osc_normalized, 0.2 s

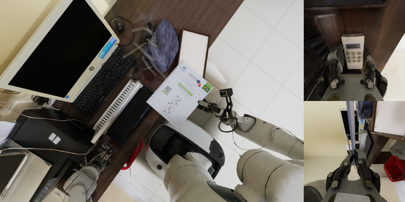R 161 -359 130, 99 15 1, 1 1 -100, 2. L 385 179 14, 0 -14 -99, -100 5 -1, 55. Camera 373 -218 780, -3 -1 -100, -81 -59 3

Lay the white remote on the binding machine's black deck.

[-0.018, -0.341, -0.009, -0.001, 0.002, 0.006, 1.00, -0.047, -0.089, 0.024, 0.004, -0.007, 0.026, 0.76]
